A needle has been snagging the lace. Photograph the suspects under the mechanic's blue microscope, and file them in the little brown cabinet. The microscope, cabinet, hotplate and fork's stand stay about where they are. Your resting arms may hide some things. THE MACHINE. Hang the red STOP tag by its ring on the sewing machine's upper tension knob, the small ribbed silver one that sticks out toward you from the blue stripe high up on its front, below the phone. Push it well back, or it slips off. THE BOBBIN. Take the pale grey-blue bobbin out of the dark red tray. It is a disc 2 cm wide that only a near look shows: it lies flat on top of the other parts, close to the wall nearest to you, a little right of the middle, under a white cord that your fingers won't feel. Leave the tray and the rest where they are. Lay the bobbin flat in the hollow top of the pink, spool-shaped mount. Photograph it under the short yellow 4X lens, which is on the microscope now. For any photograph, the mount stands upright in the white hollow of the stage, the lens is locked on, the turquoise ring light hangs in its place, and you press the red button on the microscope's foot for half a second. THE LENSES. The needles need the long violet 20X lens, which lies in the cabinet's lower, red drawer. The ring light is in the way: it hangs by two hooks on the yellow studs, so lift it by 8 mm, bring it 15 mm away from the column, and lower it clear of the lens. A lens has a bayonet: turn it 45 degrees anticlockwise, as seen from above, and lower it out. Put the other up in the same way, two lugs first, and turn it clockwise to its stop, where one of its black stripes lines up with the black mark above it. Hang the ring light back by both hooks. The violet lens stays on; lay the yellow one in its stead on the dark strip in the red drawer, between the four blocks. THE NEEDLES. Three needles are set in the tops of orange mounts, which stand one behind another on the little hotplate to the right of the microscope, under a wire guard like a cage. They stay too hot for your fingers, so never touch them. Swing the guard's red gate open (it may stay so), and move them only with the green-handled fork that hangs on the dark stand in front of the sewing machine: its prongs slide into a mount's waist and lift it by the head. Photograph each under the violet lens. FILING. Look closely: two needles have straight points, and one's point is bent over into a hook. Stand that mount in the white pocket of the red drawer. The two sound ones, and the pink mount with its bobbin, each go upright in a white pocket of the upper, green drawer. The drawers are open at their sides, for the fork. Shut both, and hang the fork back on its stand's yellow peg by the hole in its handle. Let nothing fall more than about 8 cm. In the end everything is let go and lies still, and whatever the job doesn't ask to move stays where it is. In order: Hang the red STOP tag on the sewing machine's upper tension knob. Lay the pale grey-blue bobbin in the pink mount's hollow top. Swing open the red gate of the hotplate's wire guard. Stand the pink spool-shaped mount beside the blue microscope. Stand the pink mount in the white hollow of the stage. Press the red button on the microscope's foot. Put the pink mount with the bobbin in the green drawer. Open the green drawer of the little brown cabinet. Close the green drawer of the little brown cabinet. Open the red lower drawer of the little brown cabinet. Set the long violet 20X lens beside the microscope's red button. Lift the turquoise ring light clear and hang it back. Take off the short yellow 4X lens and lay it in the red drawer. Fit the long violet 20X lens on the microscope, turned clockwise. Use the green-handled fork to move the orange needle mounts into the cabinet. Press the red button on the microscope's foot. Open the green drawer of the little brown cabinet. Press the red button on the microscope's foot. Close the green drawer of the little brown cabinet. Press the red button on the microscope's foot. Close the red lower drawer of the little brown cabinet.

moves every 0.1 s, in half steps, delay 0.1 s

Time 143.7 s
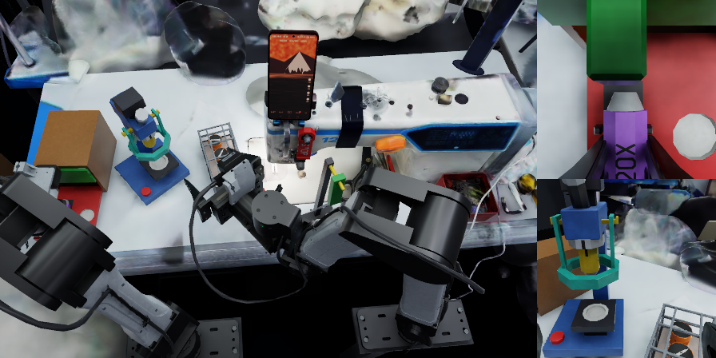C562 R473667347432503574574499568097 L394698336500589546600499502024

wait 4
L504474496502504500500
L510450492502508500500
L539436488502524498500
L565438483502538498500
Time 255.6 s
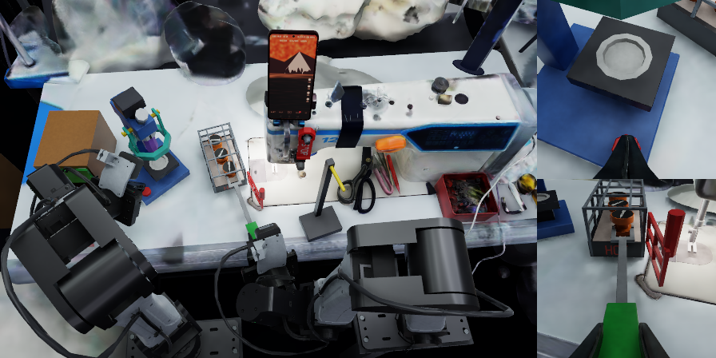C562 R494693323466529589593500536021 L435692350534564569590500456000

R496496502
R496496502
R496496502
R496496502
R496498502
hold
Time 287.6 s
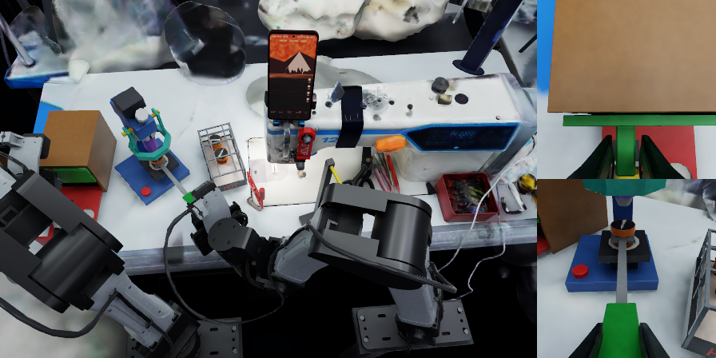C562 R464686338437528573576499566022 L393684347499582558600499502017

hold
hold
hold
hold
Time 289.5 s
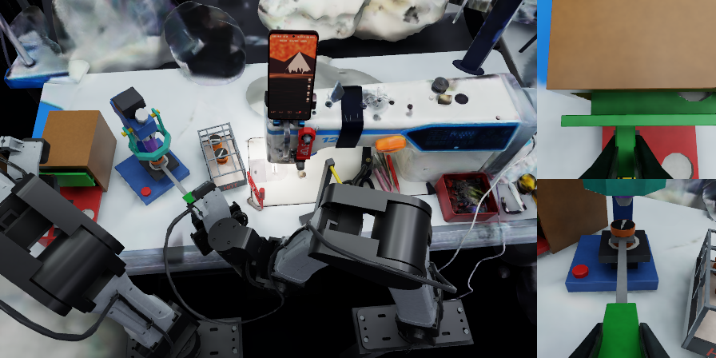C562 R464686338437528573576499566022 L393684344499582557600500502010

L513484429504508500500
L515484429506508500500
L515484431506508500500
L515490431506506500500
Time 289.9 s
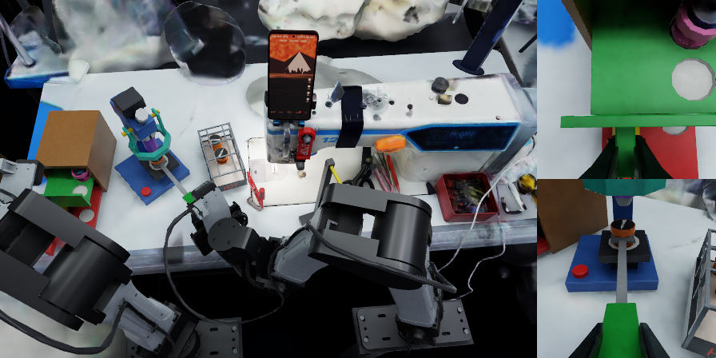C562 R464686338437528573576499566022 L394684331499583556600500502010

L515494431506506498500
L509496434506504500500
L503496438506502500500
L502498454
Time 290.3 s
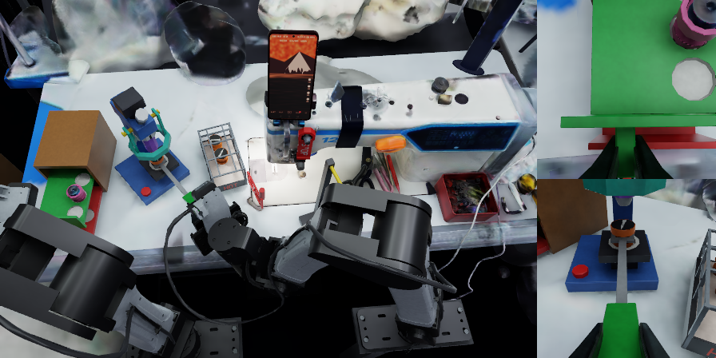C562 R464686338437528573576499566022 L394684321499583555600500502010

L502498468506500500500
L501498484
L502498490
L502498490
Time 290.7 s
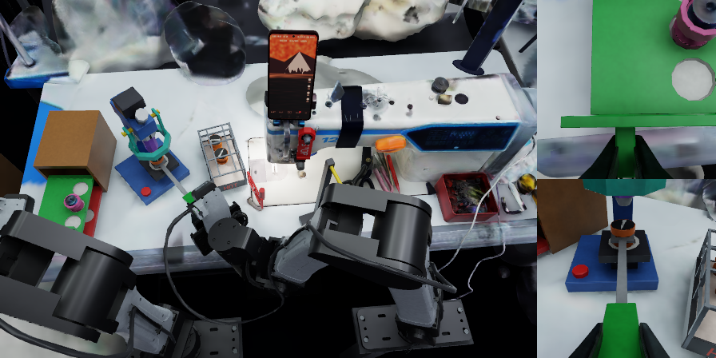C562 R464686338437528573576499566022 L394684317499583556600500501010

L502498490
L502498490504500500525
L502498490504500500525
L502496496504500500515
L506496504
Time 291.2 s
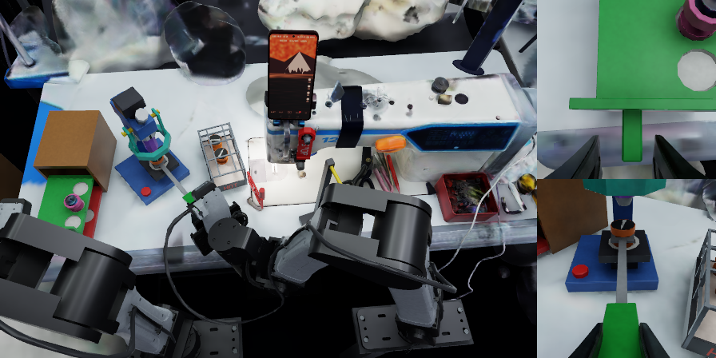C562 R464686338437528573576499566022 L393685315498583556600500503034

L506496506
L504498506
L502498504
hold
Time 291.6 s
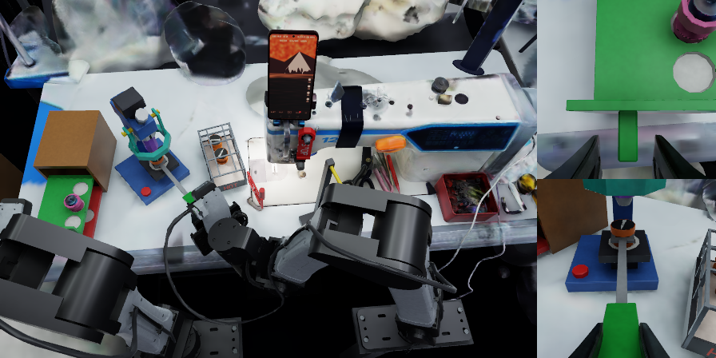C562 R464686338437528573576499566022 L394684315498582558600500502034

hold
hold
R500496500502500498490 L510490494498502494500
R502494500500500496490 L523482489496502490500
R500482502 L521452485500502490500
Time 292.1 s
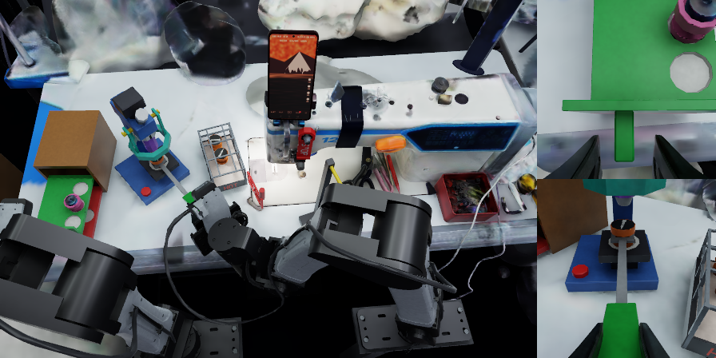C562 R464686338437528573576499566022 L395684315500582557600498502034

R498470504502500500490 L511424482502502496500
R498470504 L505408488514500503500
R496472504 L512408495522498505500
R494474504 L522442501522500503500
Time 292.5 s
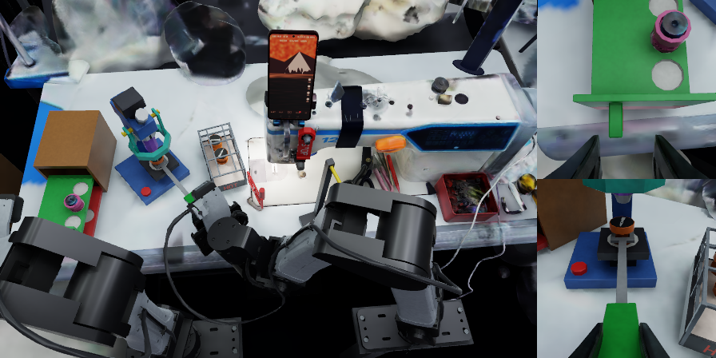C562 R465686337438530573576498566022 L396674313500580560600498501034

R494474504 L524468503518500503500
R494474504 L516488505512500501500
R494476504 L510500500506500498500
R494478504504500506490
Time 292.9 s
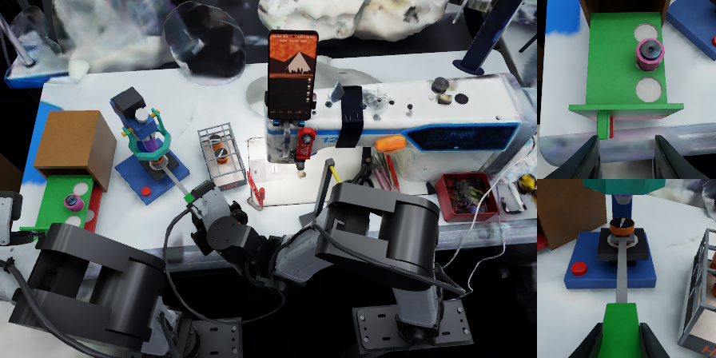C562 R465685337438530573575497566022 L400668313499575566600500501034

R496484504 L496502498
R498490502 L496502498
R498492502 L496502498
R498492500 L496502498
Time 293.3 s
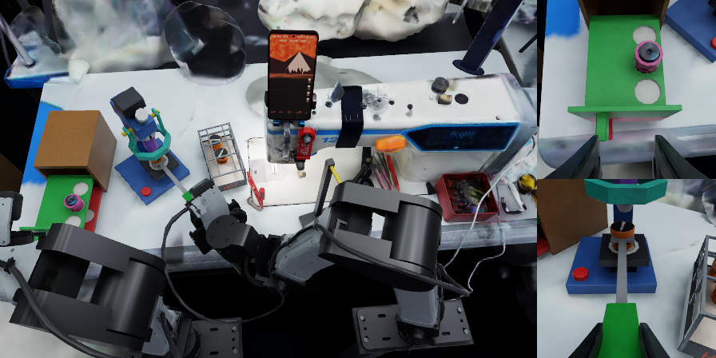C562 R464684338438529573575497566022 L400668313499574567600500501034

R498492502 L498504498
R498494500 L498504500
hold
hold
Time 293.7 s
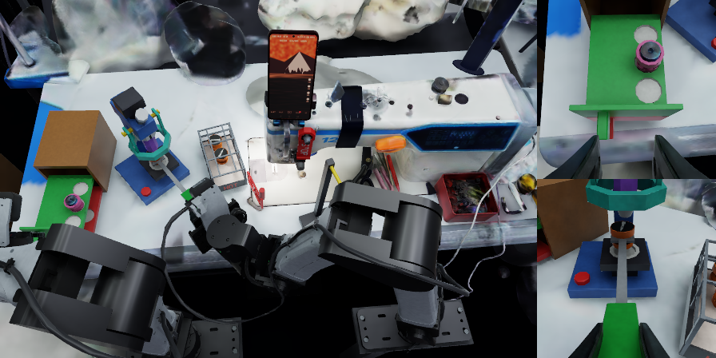C562 R464683338437527573575498566022 L400668313499574567600500502034

hold
hold
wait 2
R504502498
R504502496
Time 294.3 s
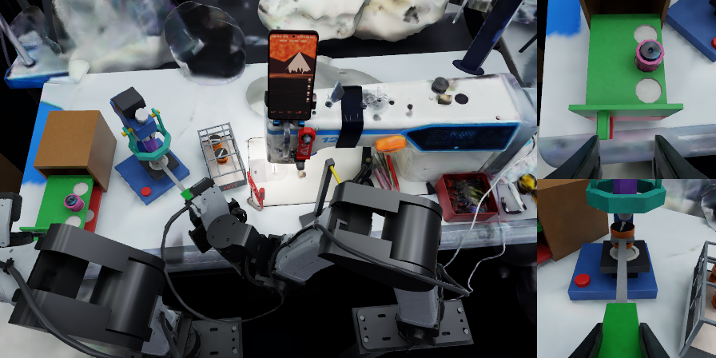C562 R464683338437527573575498566022 L400668313499574567600500502034

R504502496
R504502494
R504502494
R504502494
R502502494
R502502494
R502502494
R504504496
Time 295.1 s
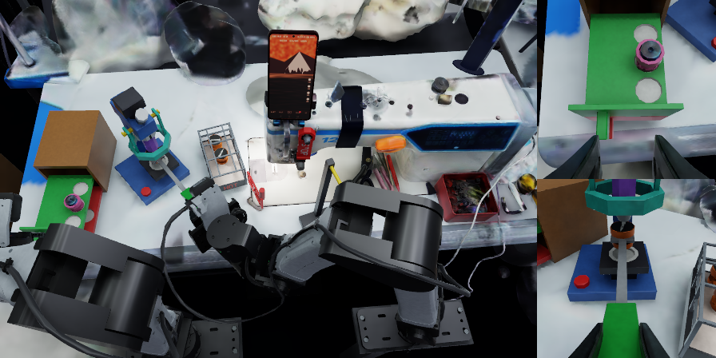C562 R464682338437527573576498565022 L400668313499574567600500502034

R504506498
R504508498
R502504500
hold
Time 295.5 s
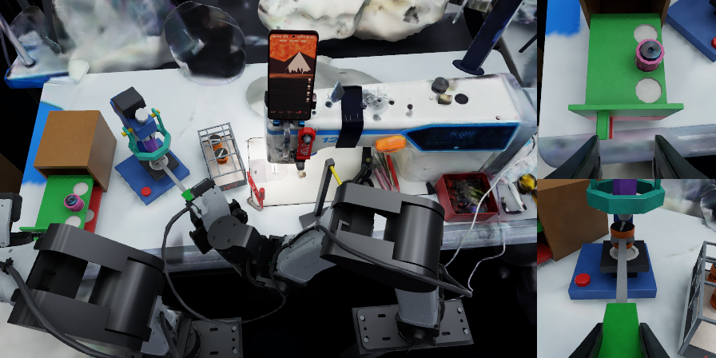C562 R464683337437527573575498566022 L400668313499574567600500502034

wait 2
R502502498
R504502496
R504502496
R502498496
R500496498
R498496498
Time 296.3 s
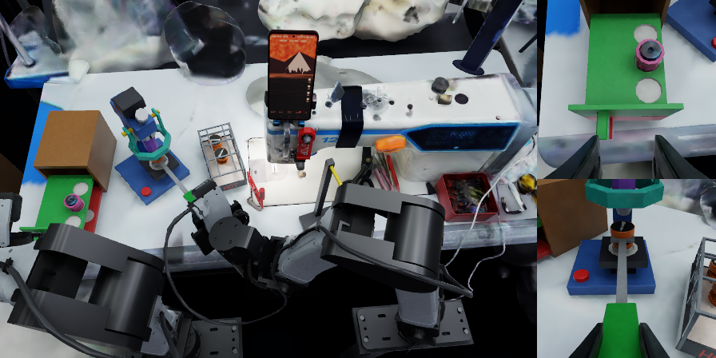C562 R465683337437527573575498566022 L400668313499574567600500502034

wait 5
R502498498
R504498496
R504498496
R504502498
R502504500
R502506500
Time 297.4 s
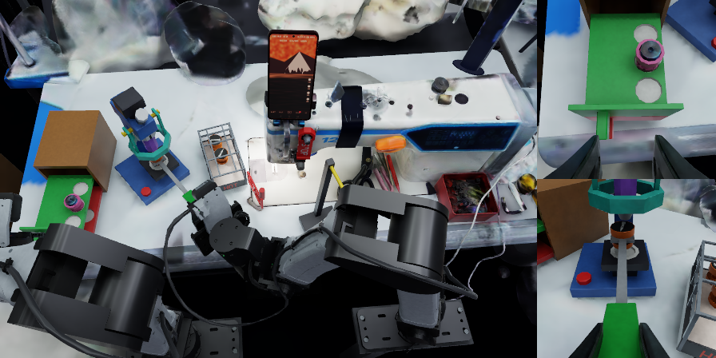C562 R465682336437527573575498566022 L400668313499574567600500502034

R502506500
R502506500
R502504500
R502504500
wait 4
R502502498
R504500496
R504500496
R502498496
R500494498
R498494498
